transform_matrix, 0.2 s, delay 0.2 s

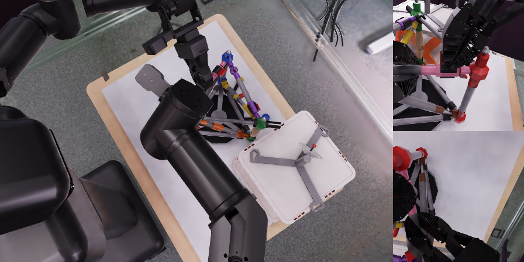R 422 76 256, 28 31 -91, 89 27 37, 0. L 480 99 228, -7 -75 -66, -26 65 -71, 14. Camera 270 -193 1102, 13 21 -97, 85 -53 0
right matrix: -0.358 0.891 0.280 0.422 0.912 0.269 0.311 0.076 0.202 0.366 -0.908 0.256; gripper: 0.000
left matrix: -0.962 -0.265 -0.071 0.480 -0.123 0.649 -0.750 0.099 0.245 -0.713 -0.657 0.228; gripper: 0.014

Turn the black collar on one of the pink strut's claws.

right matrix: -0.359 0.891 0.279 0.424 0.912 0.271 0.309 0.070 0.199 0.365 -0.909 0.252
left matrix: -0.962 -0.265 -0.071 0.481 -0.123 0.650 -0.750 0.099 0.245 -0.713 -0.658 0.228; gripper: 0.000
